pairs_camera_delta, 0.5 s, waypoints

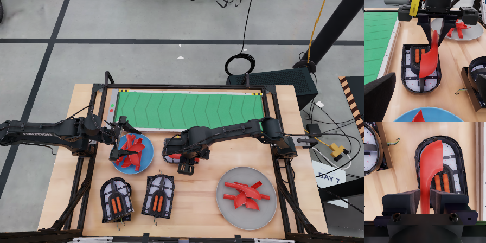R 15 153 956, -13 40 91, 17 -89 41, 18. L -184 85 890, 92 25 30, -10 90 -42, 79. Camera 1034, 0 -41 -91

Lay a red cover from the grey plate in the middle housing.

R: position x=-7 y=+6 z=+11 rotation rx=-0.8 ry=-2.3 rz=-4.0 grip=-5 | L: position x=+0 y=+1 z=+0 rotation rx=-0.1 ry=-0.1 rz=-0.1 grip=+1
